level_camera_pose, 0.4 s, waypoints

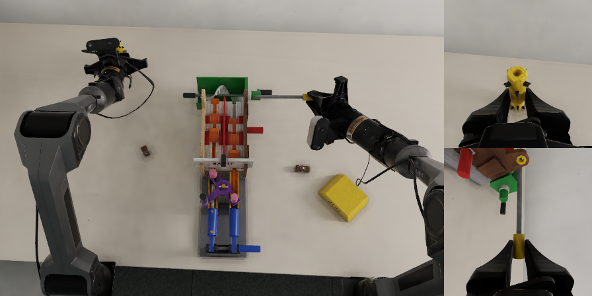R 206 702 410, -49 43 76, 0 -87 50, 16. L -290 792 604, -10 51 85, 99 0 12, 22. Camera 840, -1 93 38, 100 1 0
R551675353451543576500413550016 L427698401490551585599500512022

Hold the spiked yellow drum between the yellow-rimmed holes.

R551675353451543576501413550000 L433687401496552585598487513009
